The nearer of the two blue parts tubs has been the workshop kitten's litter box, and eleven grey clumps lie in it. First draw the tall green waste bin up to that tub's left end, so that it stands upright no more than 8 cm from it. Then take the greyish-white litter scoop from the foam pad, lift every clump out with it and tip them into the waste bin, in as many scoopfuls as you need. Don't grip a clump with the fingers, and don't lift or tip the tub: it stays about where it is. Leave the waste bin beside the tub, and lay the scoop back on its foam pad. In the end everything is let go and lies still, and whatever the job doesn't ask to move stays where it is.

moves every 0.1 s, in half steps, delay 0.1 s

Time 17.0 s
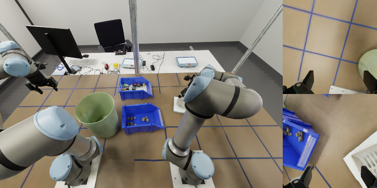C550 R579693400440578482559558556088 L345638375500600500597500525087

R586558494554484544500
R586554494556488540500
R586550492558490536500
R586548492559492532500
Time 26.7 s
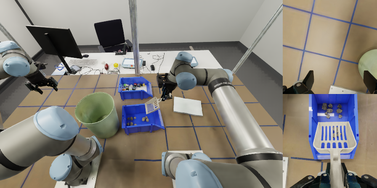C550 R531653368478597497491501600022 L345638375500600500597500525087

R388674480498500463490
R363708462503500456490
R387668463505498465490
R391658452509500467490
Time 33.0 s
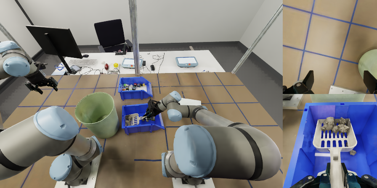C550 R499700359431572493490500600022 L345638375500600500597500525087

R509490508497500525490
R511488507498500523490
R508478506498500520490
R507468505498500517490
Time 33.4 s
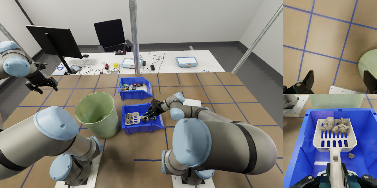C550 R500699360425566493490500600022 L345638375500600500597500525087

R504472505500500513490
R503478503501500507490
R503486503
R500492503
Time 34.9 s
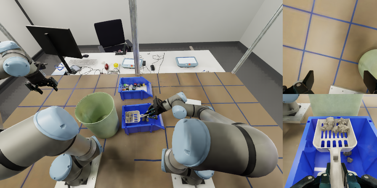C550 R501695361421561492490500600022 L345638375500600500597500525087

R497406528498500510490
R495368532497500513490
R495334532497500515490
R493308526498500517490
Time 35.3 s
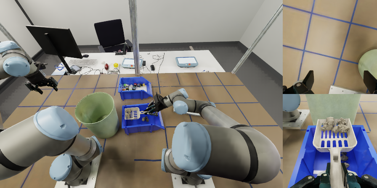C550 R501683364419557492490501600022 L345638375500600500597500525087

R490292516498500517490
R488290504498500517490
R488302494498500517490
R488328489499500514490
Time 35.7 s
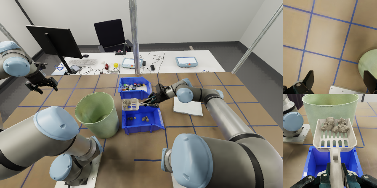C550 R500661366415552491490501600022 L345638375500600500597500525087

R491368486499500511490
R494414489499500506490
R496450493
R497474497
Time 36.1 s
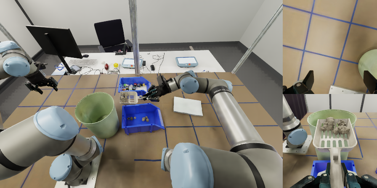C550 R499643365413548491490501600022 L345638375500600500597500525087

R499488498
R499494498
hold
hold
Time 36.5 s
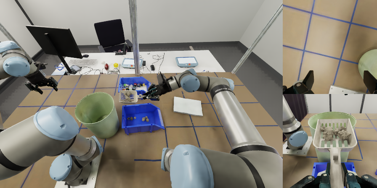C550 R499642365413548491490501600022 L345638375500600500597500525087

hold
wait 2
R497502500
R487500497498496494490
R474498493494490487490
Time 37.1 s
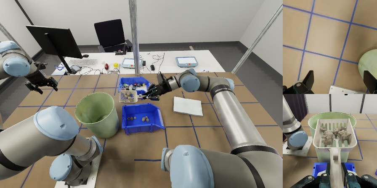C550 R498641365413548491490501600022 L345638375500600500597500525087

R457492489491486476490
R440486487489482465490
R423480485490482456490
R406474486492484449490
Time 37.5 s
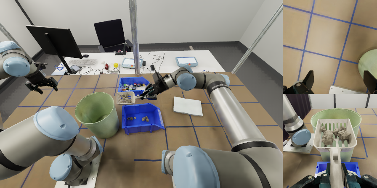C550 R493641363419556484484506599022 L345638375500600500597500525087

R392466490497488446490
R376458493504492445490
R364450495509498448490
R354442495516504453490
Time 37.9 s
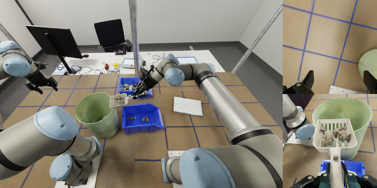C550 R479637362435573479481511597022 L345638375500600500597500525087

R351434495520510461490
R353432491520512468490
R365432489519514476490
R383440487517514483490
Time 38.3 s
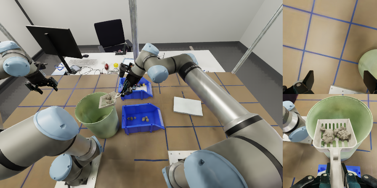C550 R464630361446583485485507599022 L345638375500600500597500525087

R413452488515512490490
R442468493511508494490
R468480495506504498490
R483490498
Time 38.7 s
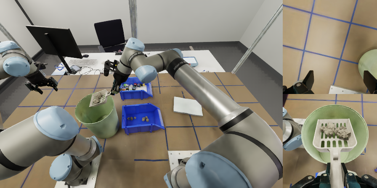C550 R453624359450587493490502599022 L345638375500600500597500525087

R493496501
R496498501
hold
hold
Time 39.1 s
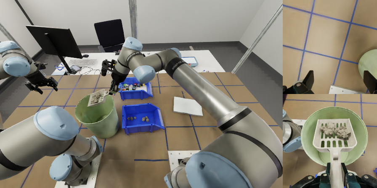C550 R451623359451587494490501600022 L345638375500600500597500525087

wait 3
R497512500501500492490
R494524499502500483490
R492534499503500475490
R490538498503500472490
R489542499502500470490
R487544497503500469490
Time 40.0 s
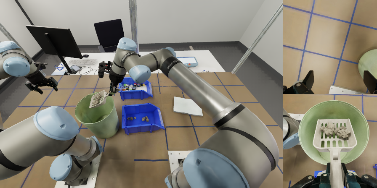C550 R450627359458591495490501600022 L345638375500600500597500525087

R487546497503500469490
R487544497503500469490
R487544497503500469490
R487544497502500467490
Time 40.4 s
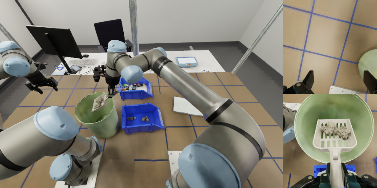C550 R448633359472596496491501600021 L345638375500600500597500525087

R487546497503500466490
R487540497503500469490
R487540497504500463490
R485540497504500458490
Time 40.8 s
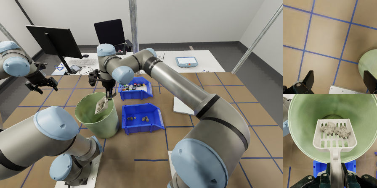C550 R447637359484599498491501600021 L345638375500600500597500525087

R487532497504500463490
R486530499504500458490
R485526497503500453490
R483524498505500447490
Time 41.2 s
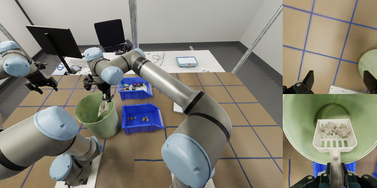C550 R445641359500600499491501600021 L345638375500600500597500525087

R482524497504500442490
R482522497505500439490
R482522497506500438490
R485518497506500441490
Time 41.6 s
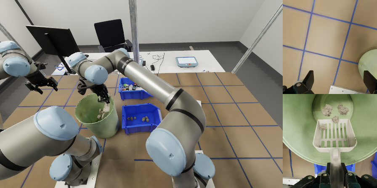C550 R443644359523597501491501600021 L345638375500600500597500525087

R487516497506500444490
R493506498503500469490
R496498498502500496490
R502488499499500521490
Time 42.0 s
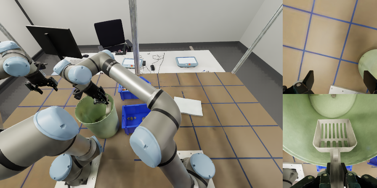C550 R441646359543590503492501600021 L345638375500600500597500525087

R507482499496500539490
R511474501495500548490
R514470501495500553490
R514468501494500556490
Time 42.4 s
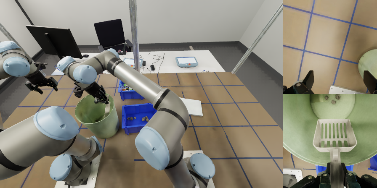C550 R442644358532595502492501600021 L345638375500600500597500525087

R514466501496500558490
R514464501496500558490
R514462501496500558490
R513458500496500558490
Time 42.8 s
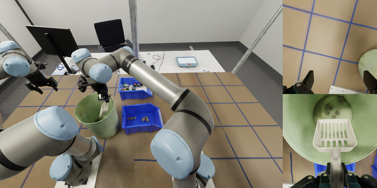C550 R443640359505600499492501600021 L345638375500600500597500525087

R513454500496500558490
R510464500497500544490
R510462500497500544490
R510462500497500544490
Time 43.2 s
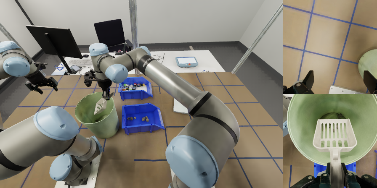C550 R444635359484599498491501600021 L345638375500600500597500525087

R508468501496500537490
R510464500496500539490
R511462501496500542490
R508468501498500535490
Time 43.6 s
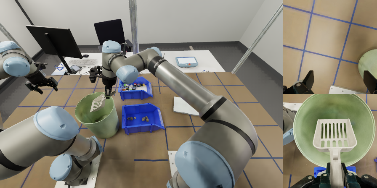C550 R445631359467594496491501600021 L345638375500600500597500525087

R507476499499500527490
R504484499500500516490
R503492500499500508490
R503496500
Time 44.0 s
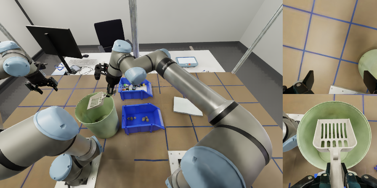C550 R446628359458590495491501600021 L345638375500600500597500525087

hold
hold
hold
hold
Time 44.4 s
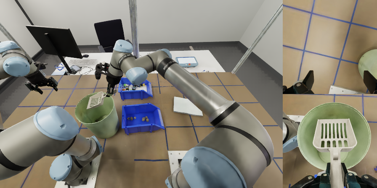C550 R446628359457590495491501600021 L345638375500600500597500525087

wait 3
R512500508
R547500532505500496490
R600498563506502492490
R666498596510502487490
R733496617512504480490
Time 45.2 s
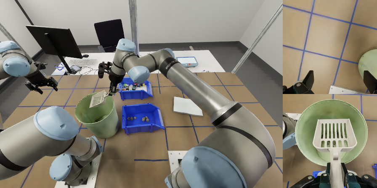C550 R451628362458591496491500600021 L345638375500600500597500525087

R699498596510502484490
R742498594509502480490
R780496581508502478490
R731498559505502481490
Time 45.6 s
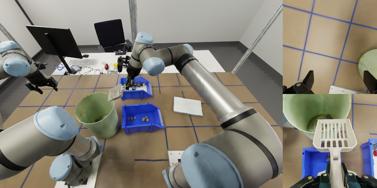C550 R481627377466594502492495600021 L345638375500600500597500525087

R768496544504502479490
R789496519501500479490
R734498508499500483490
R752496486496500483490
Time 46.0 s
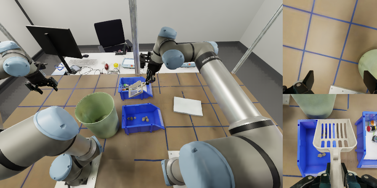C550 R514627382474597504493494600021 L345638375500600500597500525087

R750496461495500484490
R752496442490498485490
R733496428490498488490
R695498426490498490490
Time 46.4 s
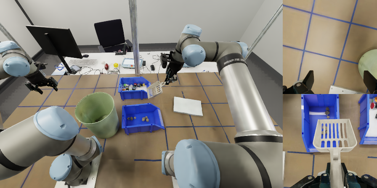C550 R540626379480598502492497600021 L345638375500600500597500525087

R643498438492498494490
R590500455495498497490
R551500474
R526500484
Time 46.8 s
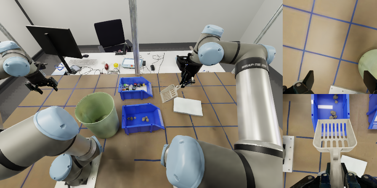C550 R560626371483599498491500600021 L345638375500600500597500525087

R512500493
R505500496
hold
hold
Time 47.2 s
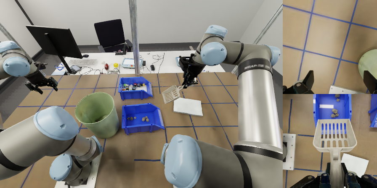C550 R562626370483599498491501600021 L345638375500600500597500525087

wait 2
R498510504499500498490
R489538514498500494490
R476580527497500490490
R456628541497500484490
R434674546496500480490
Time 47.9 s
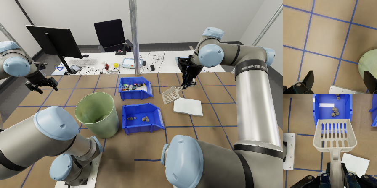C550 R561630372485599497491502600021 L345638375500600500597500525087

R412710544497500474490
R393736530500500472490
R413686517499500477490
R406690499504500476490
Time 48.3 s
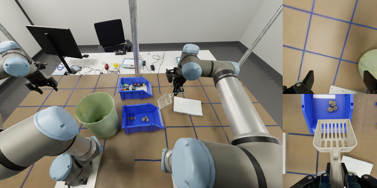C550 R550657377496600495491504600021 L345638375500600500597500525087

R405684482505500478490
R404682470508500478490
R412664461508500481490
R430628464509500485490
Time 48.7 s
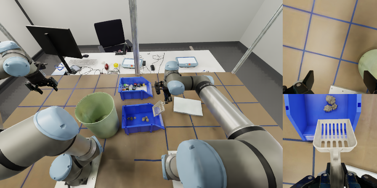C550 R540676376505600497492504600021 L345638375500600500597500525087

R454584473505500491490
R473550483503500495490
R485526491
R492514496
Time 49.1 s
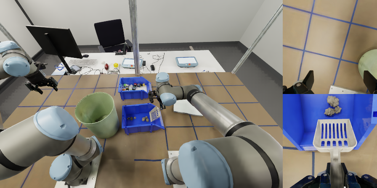C550 R534688372509600499492501600021 L345638375500600500597500525087

R496506498
R497504500
hold
hold
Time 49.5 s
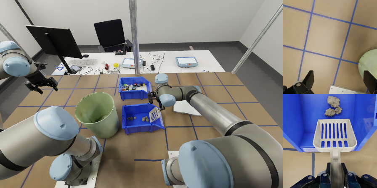C550 R533689372510600500492501600021 L345638375500600500597500525087

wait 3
R498510501
R497522505
R496532508502500499490
R495540509
R495534509
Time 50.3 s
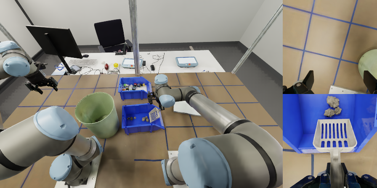C550 R533691373510600500492501600021 L345638375500600500597500525087

R492528506
R491520505
R480514501
R470508498499498498490
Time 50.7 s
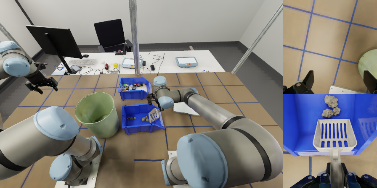C550 R532695374510599500492501600021 L345638375500600500597500525087

R462504498
R458502499
R456500497
R453500497
